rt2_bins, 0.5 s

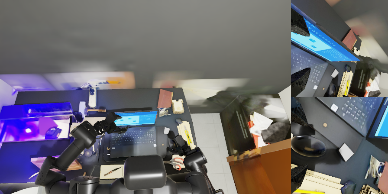R 303 -240 70, 40 24 -88, 51 -86 0, 86. L 429 123 286, 37 -61 -70, -85 -53 1, 74. Camera 57 -10 1467, 43 -1 -90, -3 -100 0

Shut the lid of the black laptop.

0 128 128 128 128 128 128 22 184 90 102 127 127 128 53
